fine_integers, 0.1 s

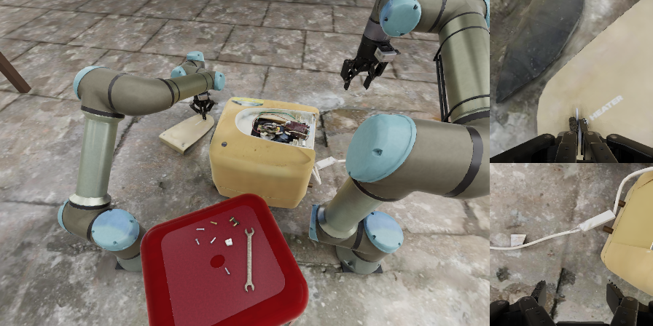R 451 -377 399, -1 0 -100, -17 99 0, 70. L 697 239 45, -19 0 -98, -33 94 6, 5. Camera -271 1 888, 61 1 -79, 1 -100 -1
45069,-37699,39920,2621,-31236,-36,7027,69663,23871,4488,4983,-29113,-410,479

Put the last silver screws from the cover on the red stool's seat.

45059,-37674,39921,2609,-31228,-41,7020,68781,23415,8589,4789,-29280,-375,0
